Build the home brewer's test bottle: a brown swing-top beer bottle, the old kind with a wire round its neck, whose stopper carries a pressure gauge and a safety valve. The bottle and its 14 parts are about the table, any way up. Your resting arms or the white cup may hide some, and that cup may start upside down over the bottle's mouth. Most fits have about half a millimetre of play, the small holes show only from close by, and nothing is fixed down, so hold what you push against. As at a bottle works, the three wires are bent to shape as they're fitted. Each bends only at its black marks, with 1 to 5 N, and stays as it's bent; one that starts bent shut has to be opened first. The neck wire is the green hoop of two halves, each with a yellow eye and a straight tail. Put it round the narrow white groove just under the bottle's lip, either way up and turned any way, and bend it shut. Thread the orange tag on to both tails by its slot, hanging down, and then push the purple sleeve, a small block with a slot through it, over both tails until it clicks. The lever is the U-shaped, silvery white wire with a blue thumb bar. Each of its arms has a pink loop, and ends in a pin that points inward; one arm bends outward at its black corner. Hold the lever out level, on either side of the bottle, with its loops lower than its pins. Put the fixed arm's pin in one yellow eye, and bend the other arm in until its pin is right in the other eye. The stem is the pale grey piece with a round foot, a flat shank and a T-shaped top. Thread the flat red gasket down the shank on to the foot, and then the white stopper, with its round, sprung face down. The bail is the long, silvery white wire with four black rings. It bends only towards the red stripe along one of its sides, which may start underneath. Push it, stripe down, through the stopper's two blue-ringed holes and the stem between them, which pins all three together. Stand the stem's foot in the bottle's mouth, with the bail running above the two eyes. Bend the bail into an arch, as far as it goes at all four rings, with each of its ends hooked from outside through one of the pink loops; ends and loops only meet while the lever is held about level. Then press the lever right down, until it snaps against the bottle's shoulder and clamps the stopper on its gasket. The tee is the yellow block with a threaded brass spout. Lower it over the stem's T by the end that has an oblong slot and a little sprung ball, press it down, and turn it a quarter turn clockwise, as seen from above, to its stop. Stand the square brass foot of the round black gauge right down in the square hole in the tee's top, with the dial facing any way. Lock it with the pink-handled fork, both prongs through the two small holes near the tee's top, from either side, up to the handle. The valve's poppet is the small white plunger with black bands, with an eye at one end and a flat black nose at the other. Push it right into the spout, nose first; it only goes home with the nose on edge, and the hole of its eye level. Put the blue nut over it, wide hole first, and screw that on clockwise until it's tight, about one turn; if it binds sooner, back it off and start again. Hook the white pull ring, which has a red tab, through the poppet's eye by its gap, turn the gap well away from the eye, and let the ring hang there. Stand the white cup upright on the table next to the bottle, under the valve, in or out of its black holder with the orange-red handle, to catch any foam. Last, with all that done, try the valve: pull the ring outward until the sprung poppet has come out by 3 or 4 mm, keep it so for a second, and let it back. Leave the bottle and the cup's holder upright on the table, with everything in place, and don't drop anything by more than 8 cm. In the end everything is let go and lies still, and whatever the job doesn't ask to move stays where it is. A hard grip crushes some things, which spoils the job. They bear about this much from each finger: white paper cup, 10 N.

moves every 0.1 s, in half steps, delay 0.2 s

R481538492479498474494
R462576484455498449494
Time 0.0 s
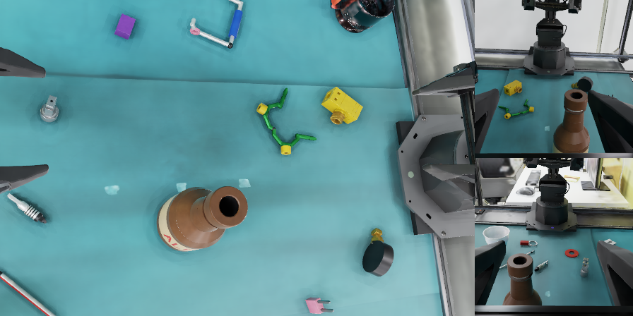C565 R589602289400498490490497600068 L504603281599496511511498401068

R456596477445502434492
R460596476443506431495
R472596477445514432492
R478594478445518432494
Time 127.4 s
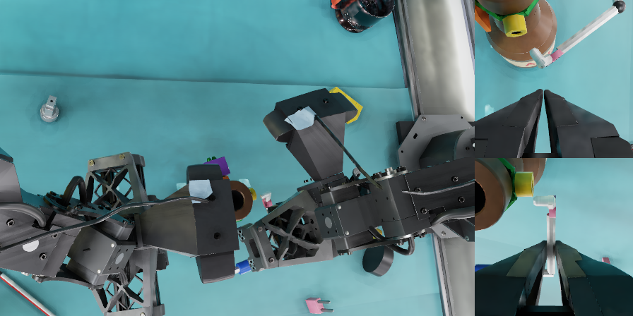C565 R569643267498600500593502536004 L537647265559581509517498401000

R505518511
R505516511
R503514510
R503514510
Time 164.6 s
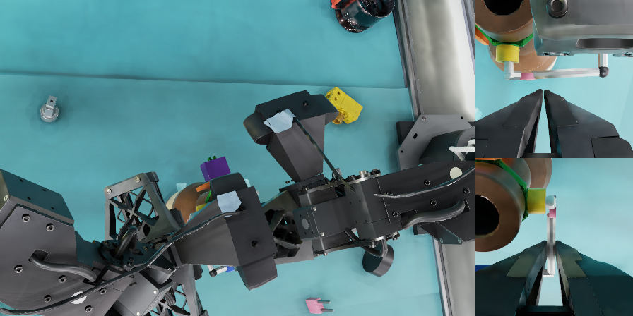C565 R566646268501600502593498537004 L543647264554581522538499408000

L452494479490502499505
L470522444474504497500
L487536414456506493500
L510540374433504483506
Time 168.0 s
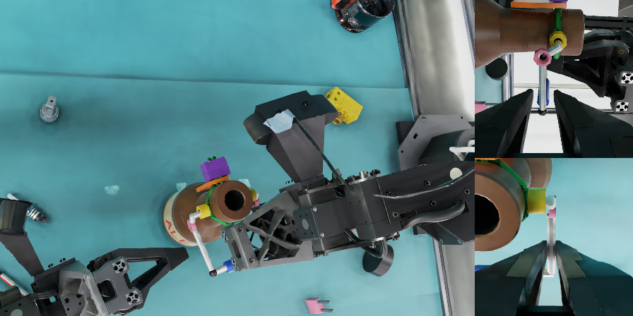C565 R566646268501600502593498537004 L542644261589499545498400500015

L524498517
L523494515
L519496512
L519494510
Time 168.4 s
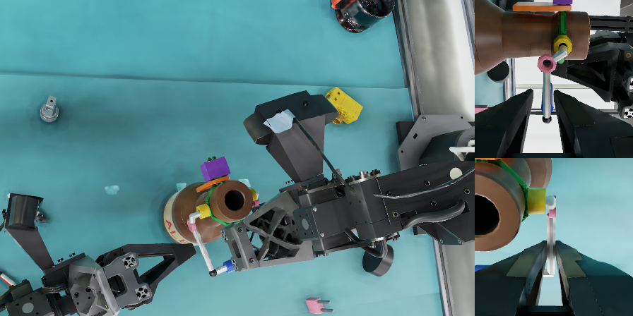C565 R566646268501600502593498537004 L545644263589498545498400499015

L521494510
L519494510
L515494510
L509494507
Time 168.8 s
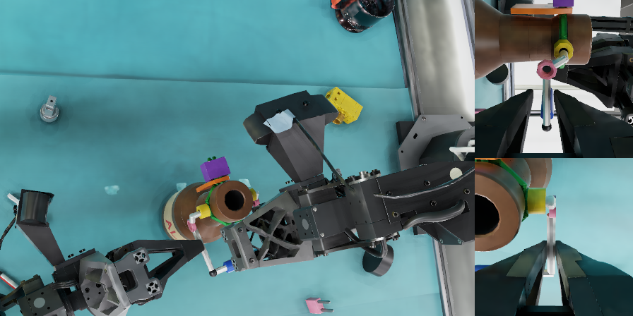C565 R566646268501600502593498537004 L547644264589498545498400499015

L508494505
L508494505
L508494505
L506496505
L504496502
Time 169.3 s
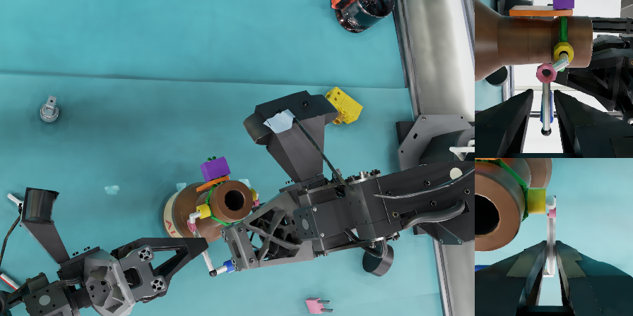C565 R566646268501600502593498537004 L548644264589498545498400500015

hold
hold
hold
hold
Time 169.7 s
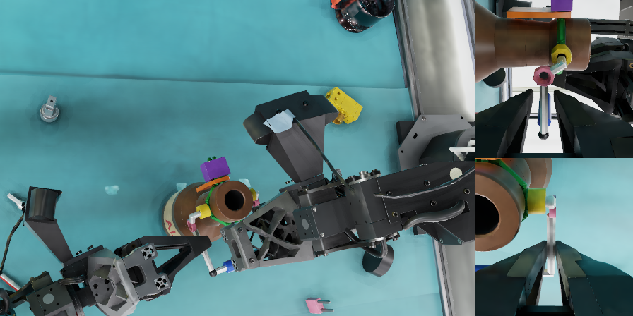C565 R566646268501600502593498537004 L549644265589498546498400500015

L500500502500498500485
L500500500500498500485
L500500500500500500496
hold
hold
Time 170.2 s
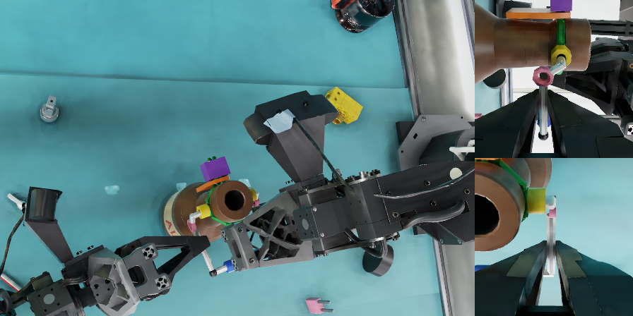C565 R566646268501600502593498537004 L549644265589498546498400500004

hold
L496500498500492498497
L494500499502482498497
L492498497502478496497
L490498497502476496497
L490498497503476494497
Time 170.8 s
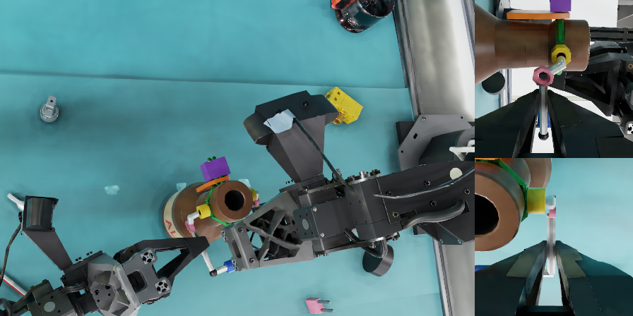C565 R566646268501600502593498537004 L548644265586497551497400499004

L490500497503476494497
L490500495502476496497
L492500497502476496497
L494500497502484498497
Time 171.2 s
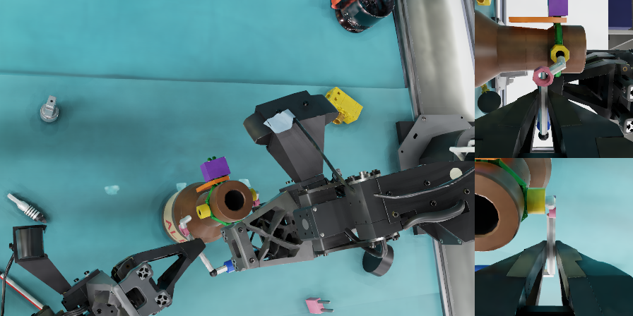C565 R566646268501600502593498537004 L547644264576494565494400497004

L496498498502494498497
hold
hold
hold
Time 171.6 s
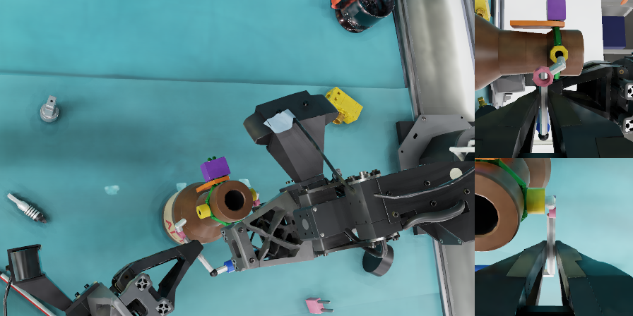C565 R566646268502600502593498537004 L546644264572493569493400497004

hold
L498498498500500500515
L498500500500500500515
L498500498500500500511
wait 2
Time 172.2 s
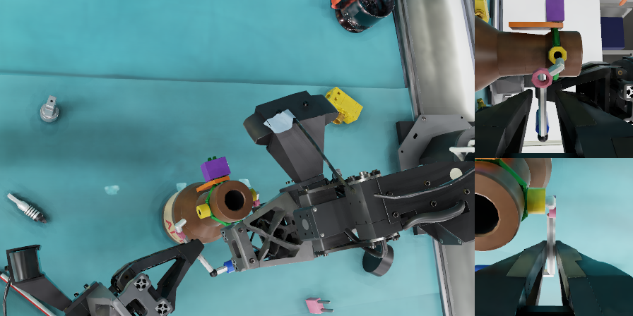C565 R566646267501600502593498537004 L546644264571492570493400496017

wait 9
L482498482
L464494464
L468474464
L483452474498504498500
L519442472494520495500
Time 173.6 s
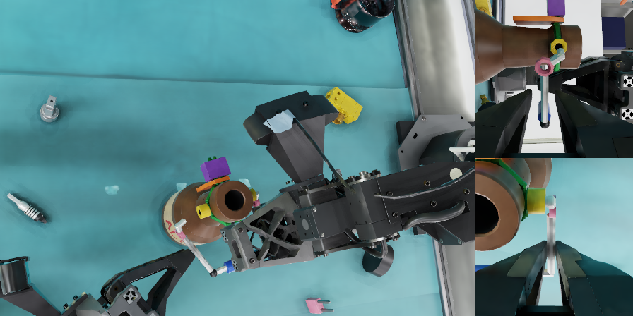C565 R566646267501600502593498537004 L543644260572493569494400496017

L544444461490536495500
L571444423488562497500
L584440396490578499500
L572446369497592508496
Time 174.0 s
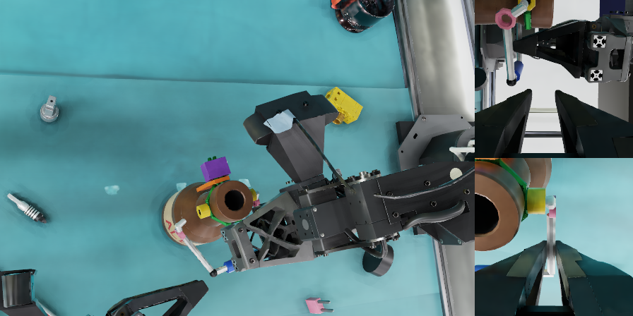C565 R566646268501600502593498537004 L547636251582494556492400501017

L556452351504600515500
L525466362516594520495
L503482380526586523500
L483498416537574528500
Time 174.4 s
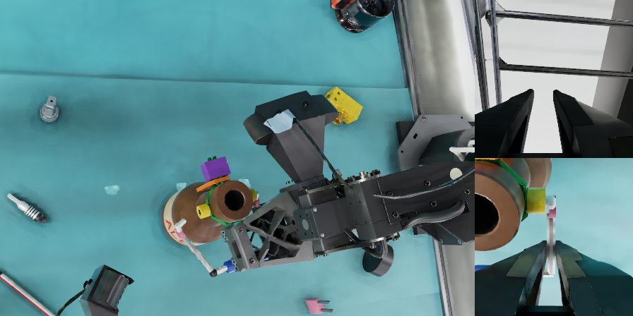C565 R566646268501600502593498537004 L559630224600504495504400503013

L468510442549564529500
L466522496563546531500
L466530535571534530500
L464528571575526528500
